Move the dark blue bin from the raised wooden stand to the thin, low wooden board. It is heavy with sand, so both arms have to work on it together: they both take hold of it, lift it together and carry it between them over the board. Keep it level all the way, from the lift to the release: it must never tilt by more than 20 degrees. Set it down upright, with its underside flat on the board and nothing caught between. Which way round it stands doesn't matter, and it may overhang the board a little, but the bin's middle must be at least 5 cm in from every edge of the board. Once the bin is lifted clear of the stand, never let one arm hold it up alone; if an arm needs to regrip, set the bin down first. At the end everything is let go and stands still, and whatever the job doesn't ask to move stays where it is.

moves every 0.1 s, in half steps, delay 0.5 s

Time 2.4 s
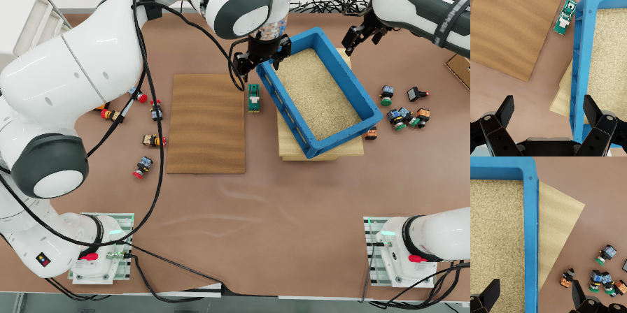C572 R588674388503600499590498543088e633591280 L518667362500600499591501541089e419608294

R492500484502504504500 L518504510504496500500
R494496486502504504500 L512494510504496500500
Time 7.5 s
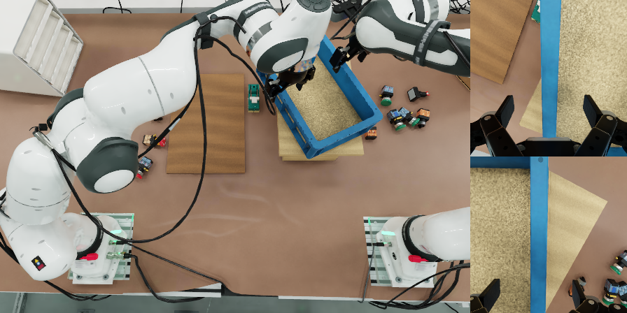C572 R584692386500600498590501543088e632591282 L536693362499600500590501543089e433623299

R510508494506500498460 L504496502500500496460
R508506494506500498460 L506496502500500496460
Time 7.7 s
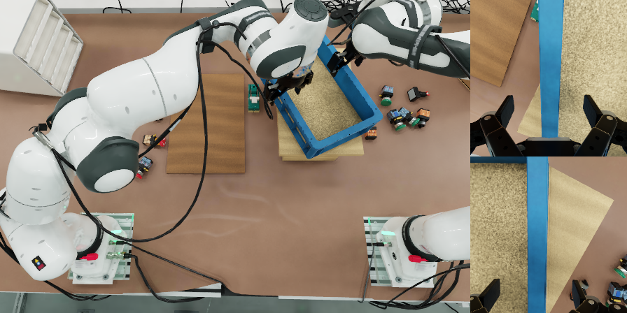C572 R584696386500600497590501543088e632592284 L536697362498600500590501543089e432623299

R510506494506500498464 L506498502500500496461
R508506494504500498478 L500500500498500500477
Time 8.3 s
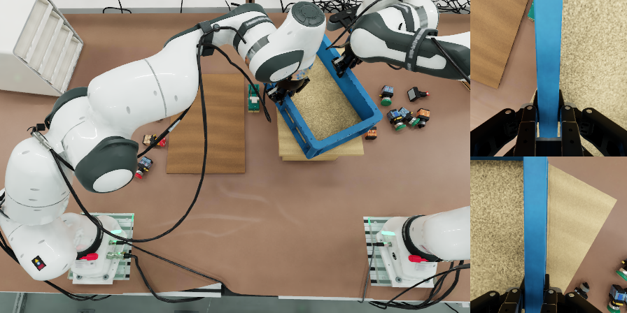C572 R584699386500600498590501543021e632592284 L536699362500600501590500543022e432623299

R508466494 L498460498
R508444494 L498438498
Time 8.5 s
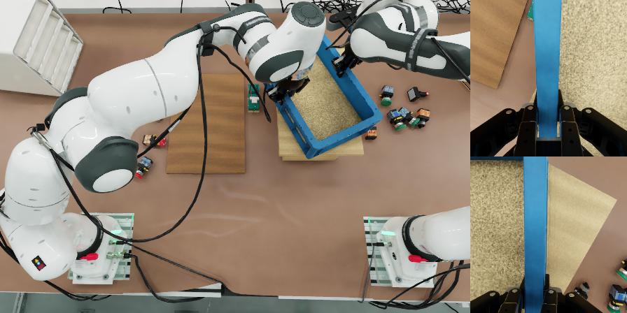C572 R584699386500600498590501543022e632592284 L536699362500600501590500543022e432623299

R508420494 L498416498
R508398494 L498392498
R510392496506500498490 L500388502
R514390502508500498490 L506390506
R518404502510502496490 L510408506
R520420500508502496490 L512424506
R520432500508502496490 L512436504
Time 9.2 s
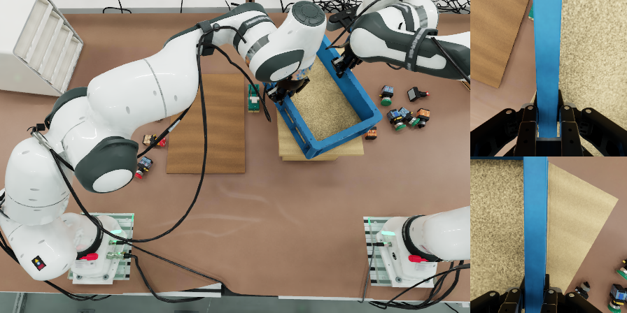C572 R584698386499600497590502543022e632592284 L536698361499600500590501543022e432623299

R520436500506500496490 L512440504
R520438502508500498490 L512442504
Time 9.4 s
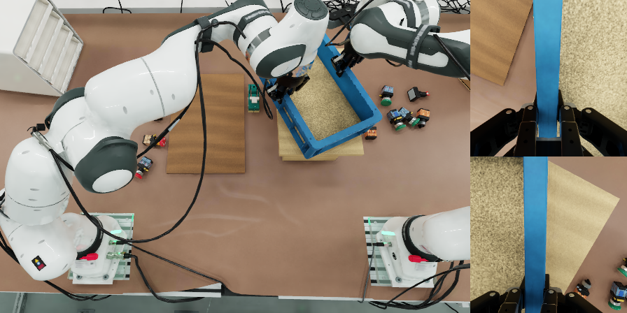C572 R583695385499600496590502544022e632592284 L535694361498600500590502543022e432623299

R520438502508500498490 L512442504
R520440502508500498490 L512444506
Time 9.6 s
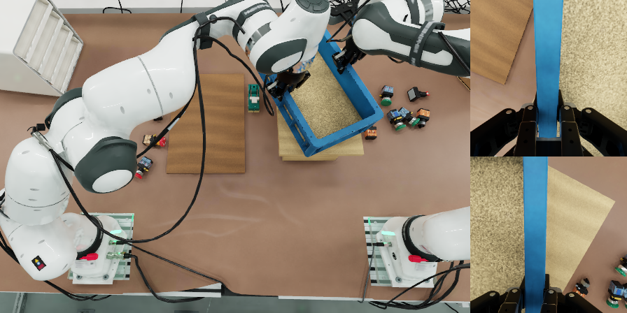C572 R583692386499600497590502544022e632591283 L534691361498600500590502543022e432623299

R518450504506500498490 L512452506
R518466504 L510466506
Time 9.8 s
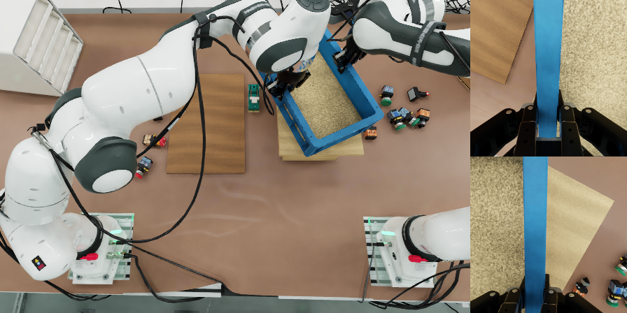C572 R583692385499600497590502543022e632591282 L534691361498600500590502543022e432623299

R514482506 L508480508
R512490508 L506488510
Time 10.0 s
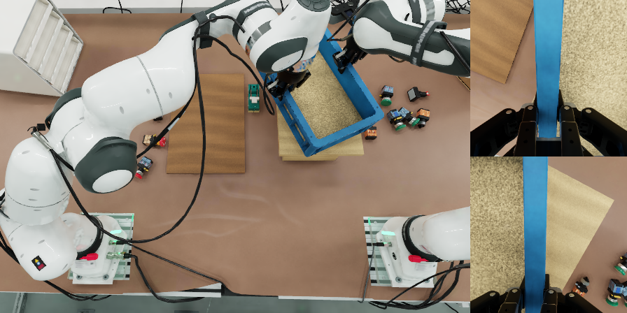C572 R583691385500600497590502543022e632591282 L535690361498600499590502543022e432623299

R512492510 L506490510
R512492510 L506490510
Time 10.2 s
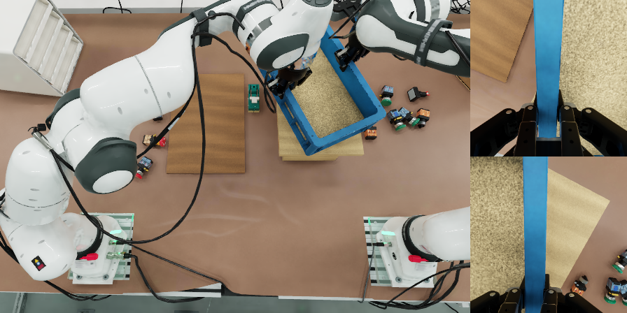C572 R583687385500600498590501543022e632591280 L535687361498600500590502543022e432623299

R512492510 L506488510
R510492510 L506488510
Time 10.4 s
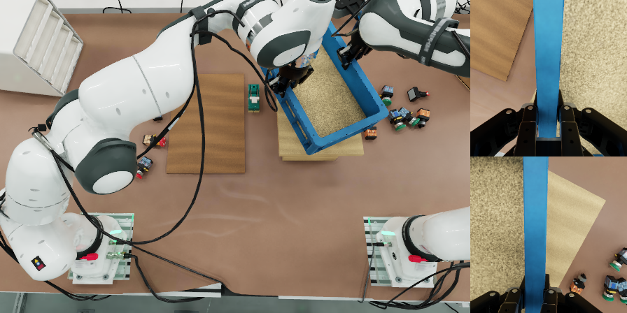C572 R584685384500600499590501543022e633590279 L535685361498600500590502543022e433623299

R510492510 L504488510
R502492510 L496486510
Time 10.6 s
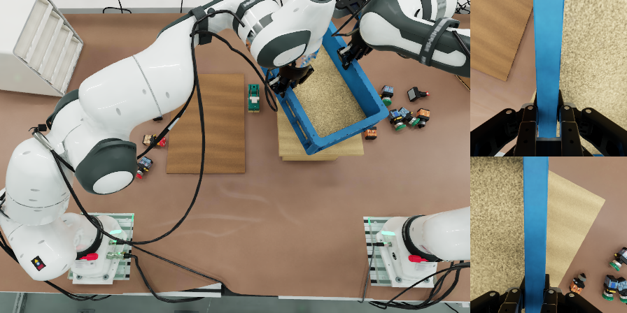C572 R584685384500600499590501543022e633590279 L535685361498600500590502543022e433623299

R494490510 L488486510
R472490509504500498490 L464486511
R450490509504502498490 L442484513500502496490
R416490504504508498490 L404484516500508496490
R388492502502512498490 L374484521502512496490
R362494495502518498490 L343486525502518496490
R344498487502524498490 L323488528504524496490
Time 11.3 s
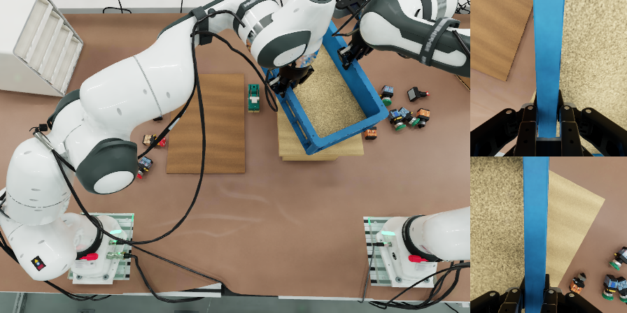C572 R584685384500600498590501543022e633590279 L535685361498600500590502543022e433623299

R336500481500530498490 L315490530504528496490
R336502475500532498490 L315492532504532494490
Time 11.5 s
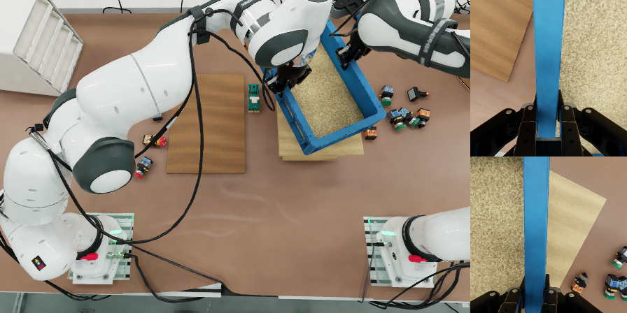C572 R582685384500600499591500541022e632590279 L533686361498600499591502541022e431621299

R339502473500532498490 L319494532506532494490
R340502475500534498490 L325494535506532494490
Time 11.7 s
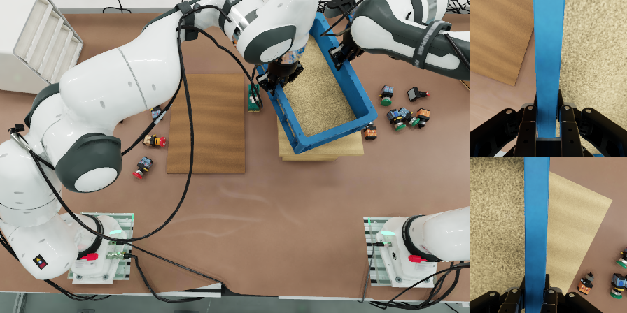C572 R576684383500600500593500537022e631591280 L526685363498600498593502537022e425615298

R342504481498530500490 L329496533508528494490
R342504485498526500490 L331494531508526494490
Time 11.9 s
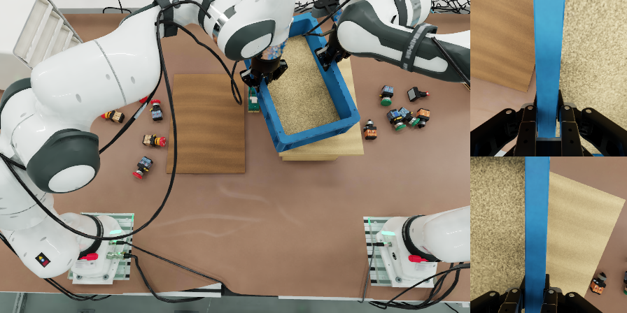C572 R566684381500600500595500530022e629592282 L514685365498600498595503530022e418608295

R342514495498518500490 L335504525508518494490
R342524501498512498490 L336512521508510494490
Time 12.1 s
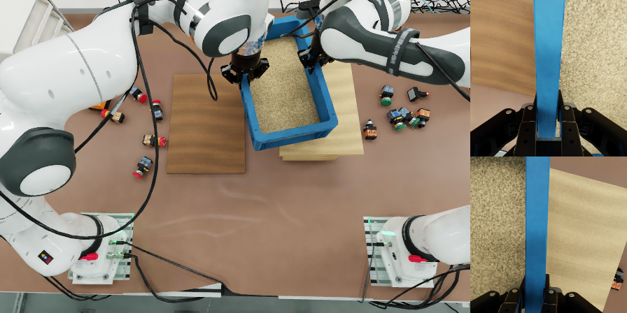C572 R554684379500600500598500521022e626593285 L501685367498600497598503520022e410603292

R348546507498506498490 L340534515508504494490
R352566509 L346550509510500496490
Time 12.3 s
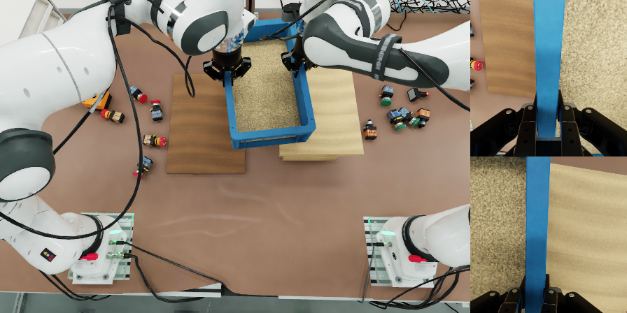C572 R543684376500600500599500511022e623595288 L489685370498600496599503511022e404599289

R368592511 L362576507510498496490
R382610510 L376594506510498496490
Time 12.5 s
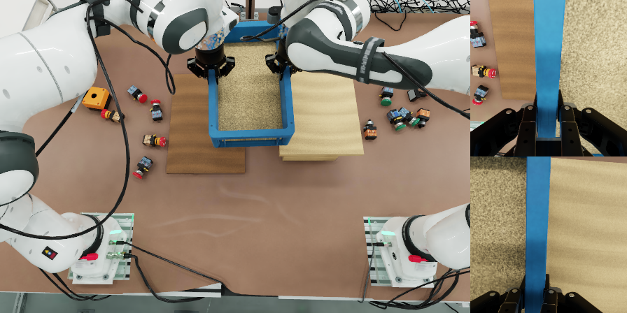C572 R532685373500600500600500504022e619598292 L478686371498600496600502503022e399596286

R408628508 L400612504510498496490
R426640509 L418620504508500496490
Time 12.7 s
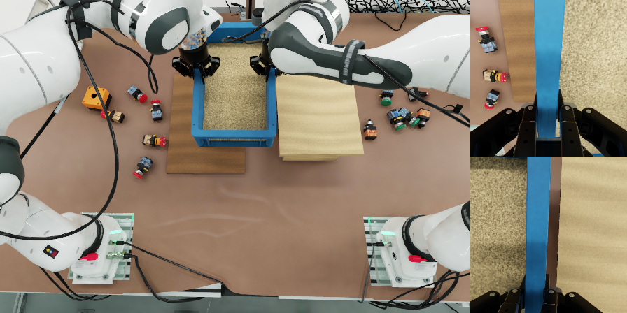C572 R522686373500600500600500501022e613602297 L468687373498600496600502500022e395594283

R446646509 L440626505508500498490
R464650509 L456630509508500498490
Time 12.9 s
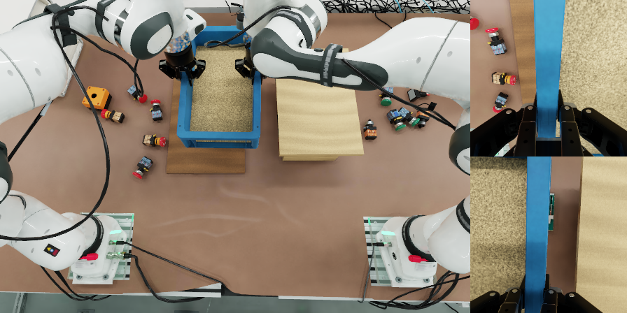C572 R512691373500600500600500501022e607607301 L458692373498600496600502500022e392592280

R480642510 L472624511508502498490
R488634510504504498490 L480614514508502498490
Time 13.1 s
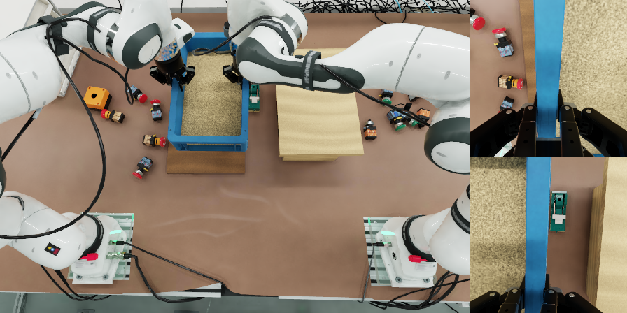C572 R504699373500600499600500501022e601614305 L450700373499600496600501500022e390592279

R492612508504504498490 L484592514506502498490
R494594504506504500490 L486574512506504498490
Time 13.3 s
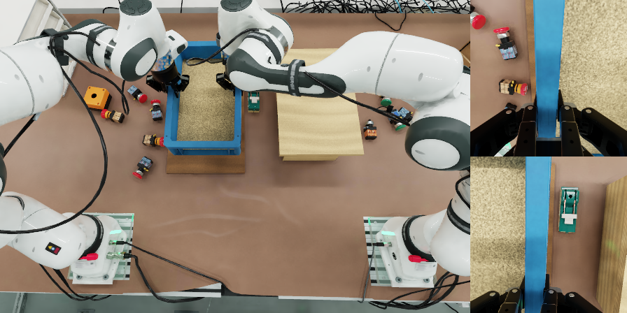C572 R498709373500600498600500502022e597620308 L445710372499600497600501501022e390592280

R494572500506504500490 L486550510506504498490
R494554498506504500490 L486534508508504498490
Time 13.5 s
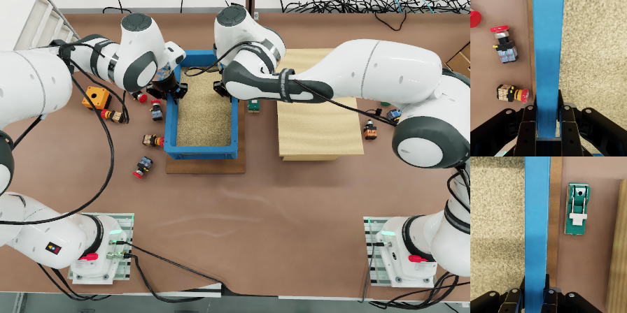C572 R496719373500600498600500502022e594624310 L442721372499600497600501501022e391593284

R494546496506504500490 L486524506508504498490
R494542492 L486520504506504498490
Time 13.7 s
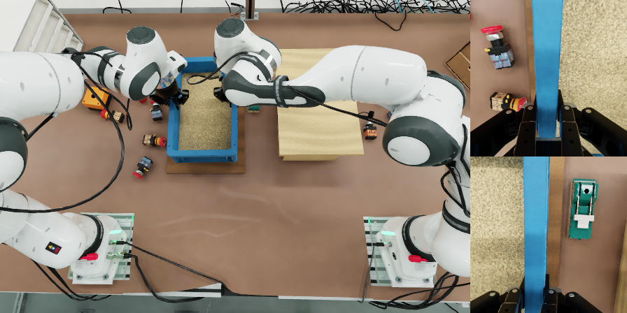C572 R496729374501600497600499502022e592628312 L442731372499600497600501502022e394595289

R494544490 L486520504506504498490
R494546488 L486524502506504500490
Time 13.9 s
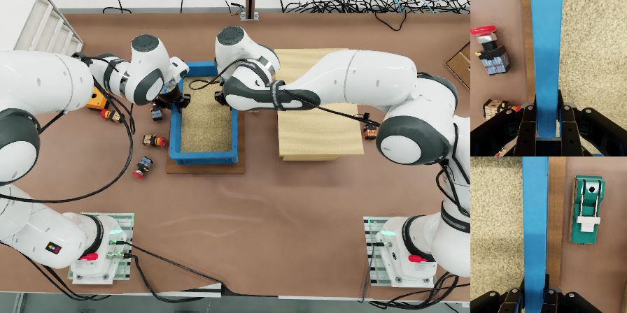C572 R496736374501600497600499502022e591631313 L442738373499600497600501502022e396598293

R494544488 L486522502506504500490
R494544488 L486522502506504500490
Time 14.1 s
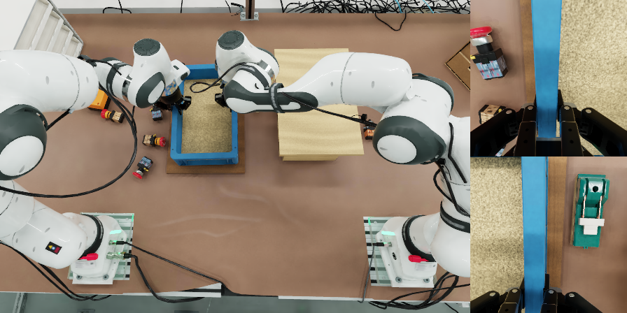C572 R496739375501600498600500501022e591633314 L442741373500600497600500502022e397599295

R494544488 L484522502506504500490
R494544488 L484522502506504500490
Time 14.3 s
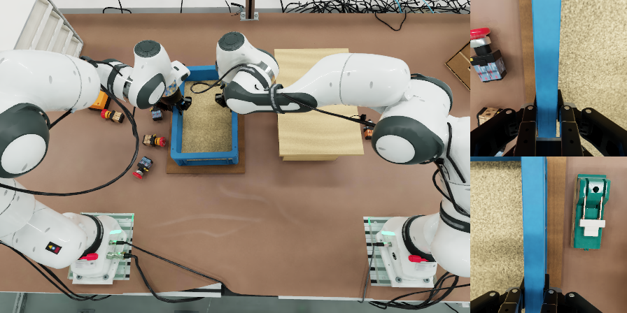C572 R496740375500600498600500501022e591633314 L442742373500600497600500502022e397599296

R494544488 L484522502506504500490
R492540488 L484522502506504500490
R490536488 L482522502
R488534488 L482522502
R488532488 L482522502
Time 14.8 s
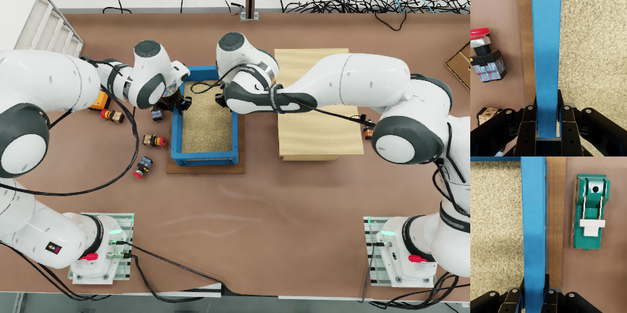C572 R496740375501600498600499500022e591633314 L442742373500600497600500502022e397599296

R494528494500498500540 L490518502504502500540
R500524500500498500540 L500516500504502500540
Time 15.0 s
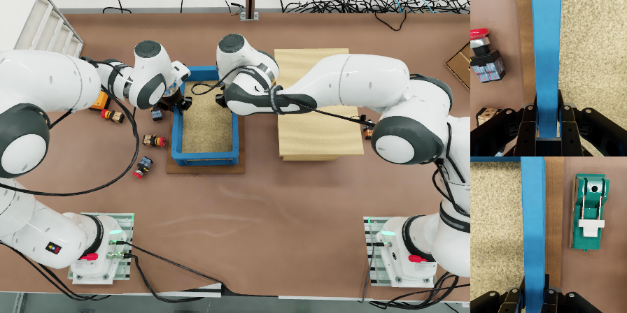C572 R496741375501600499600499500022e591633314 L442742373500600498600500501022e397599296

R500510500500498500540 L500506500504502500540
R502502492498498500540 L502498500504502500540
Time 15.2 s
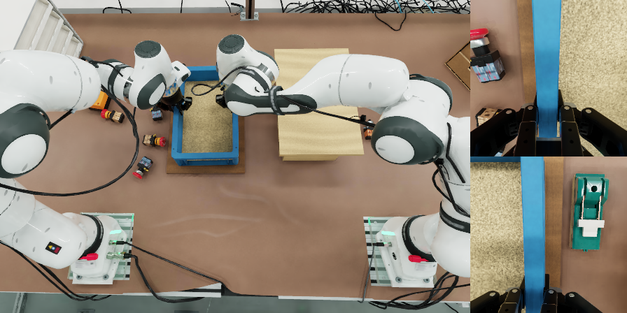C572 R496742375501600499600499500022e590633314 L442742373500600498600500501022e397599296

R502502478496498498540 L502486500504502500540
R505504468494496498533 L502474500504502500534
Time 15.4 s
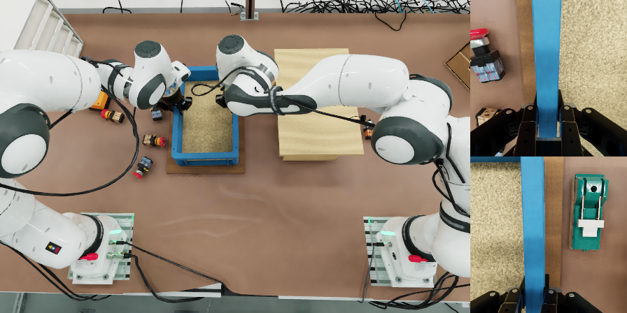C572 R496742375501600499600499500022e590633314 L442742373500600498600500501022e397599296

R507484464492496496520 L502442500504502500522
R509464462490496496507 L502414500504502500509
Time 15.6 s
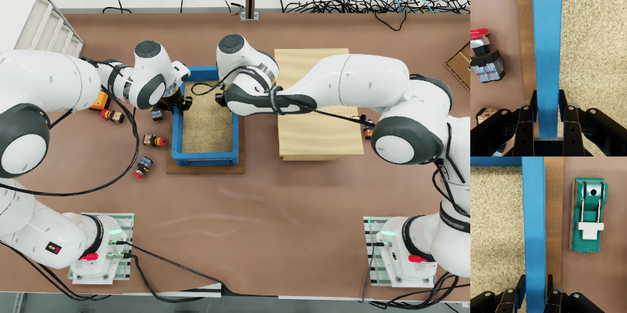C572 R496740377501600501600499499036e591633314 L442742373500600498600500502036e397599296

R509448460490496496500 L502396500
R505440458488496496500 L500390500
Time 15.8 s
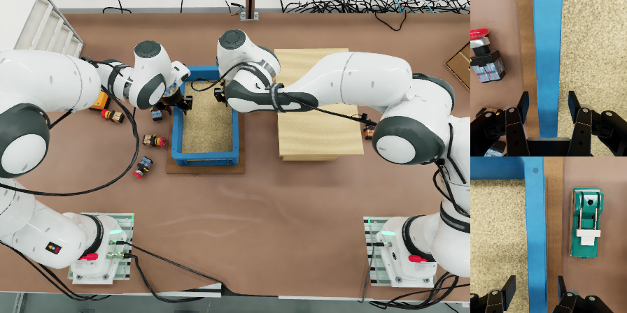C572 R496737379500600503600500499062e591632314 L442742373500600498600500502061e397599295

R501460456488496498500 L500412498
R497484454486496498500 L500438498
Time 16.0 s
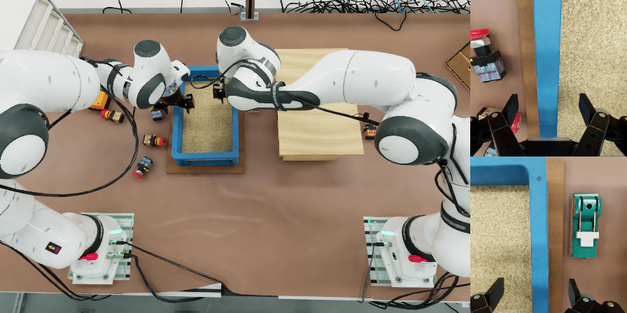C572 R495734380499600504600501499084e591631313 L442741374500600498600500501084e397599295

R495518454484496500500 L500470498
R495540454484496500500 L502492500
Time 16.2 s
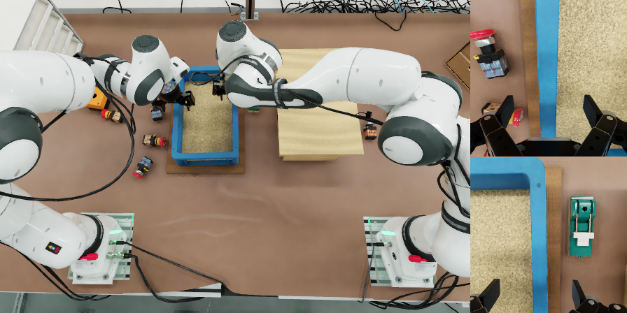C572 R496729381499600505600501499088e592629312 L442735374500600498600500501089e395597292

R493550456484496500500 L502504502
R493552456482496500500 L502506502
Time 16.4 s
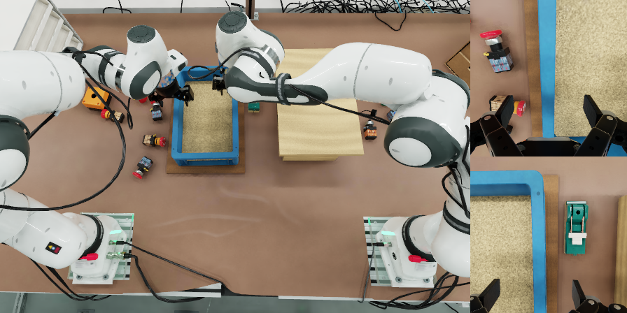C572 R497720381500600506600500498088e593626311 L442727374500600498600500501089e393595287

R493552456482496500500 L502506502
R493552456484496500500 L502506502
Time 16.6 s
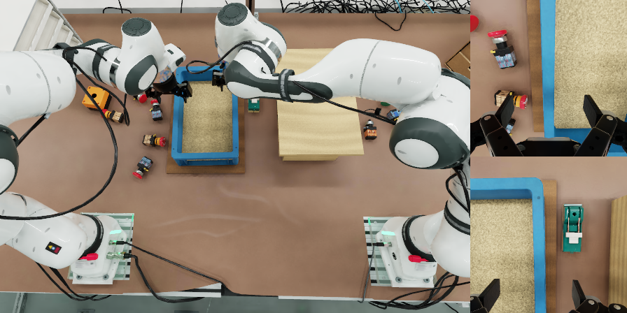C572 R497715381500600507600500498088e594624310 L442721373500600499600500501089e391593284

R491546464486496500500 L502506502
R493536474490496500500 L502506502
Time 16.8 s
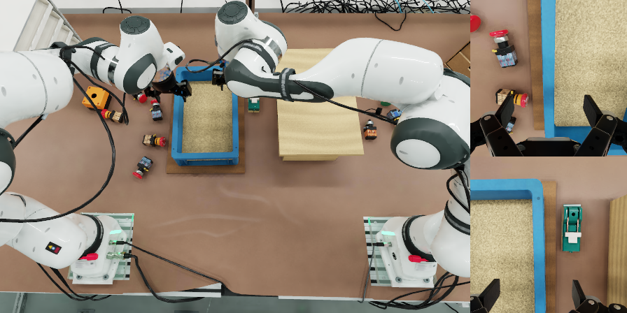C572 R497714381501600507600500498088e594623309 L442720373500600499600500501089e391593283

R496520488494496502500 L502506502
R498504498 L502506502
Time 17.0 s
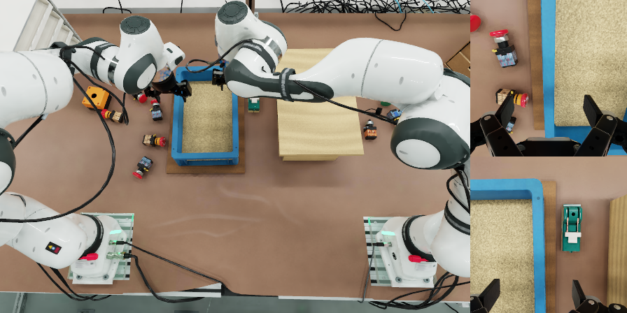C572 R497714380501600506600499498088e594623310 L442720373500600499600500501089e391593283

R498494504 L504506502
R498490504 L502506502
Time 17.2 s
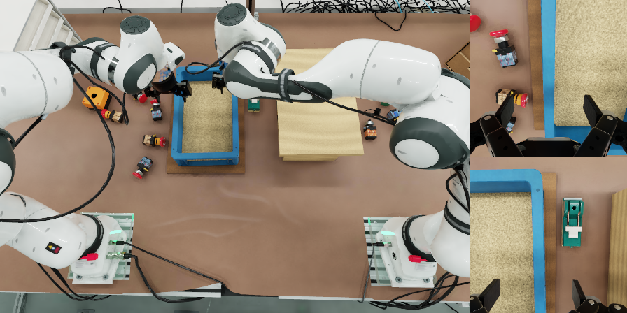C572 R497717378501600503600499499088e594624310 L442720373500600499600500501089e391593283

R498490504 L502504502
R498492504
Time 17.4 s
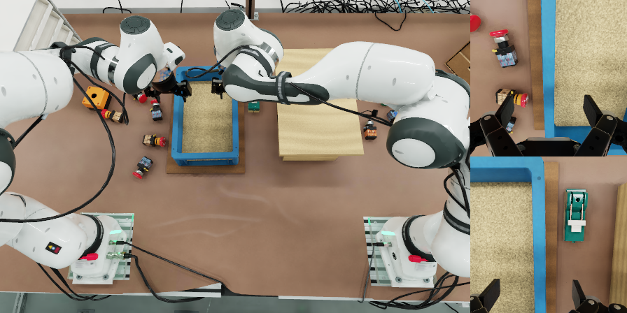C572 R496720375502600500600498500088e593625310 L442720373500600499600500501089e391593283

R500492502
R502494502
